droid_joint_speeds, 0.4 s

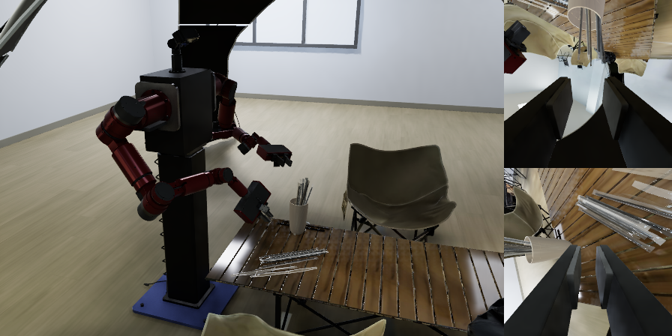R joints 135 -78 12 84 27 -51 -78, 448 -119 167, 45 46 -77, -27 -75 -60, 14. L joints -71 -66 134 -119 33 14 133, 425 218 286, 75 -63 -21, 61 78 -16, 31. Camera 952 -1674 976, -32 88 -34, 94 34 0

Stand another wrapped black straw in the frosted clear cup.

[0.38, 0.26, -0.72, -0.19, 0.57, 0.22, -1.93, 0.81, 0.00, 0.00, 0.00, 0.00, 0.00, 0.00, 0.00, 0.62]
